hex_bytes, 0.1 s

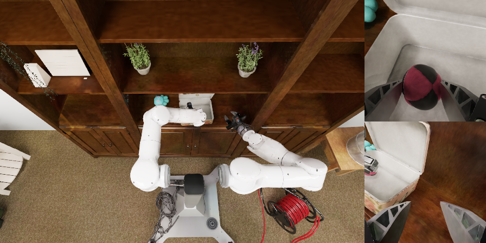R 306 1115 665, -35 37 86, 83 -32 46, 45. L 28 1229 763, -19 77 61, 95 -1 30, 46. Camera 1264, -1 87 49, 100 1 0

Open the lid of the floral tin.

8037FD80280080080079C800800800800800800972
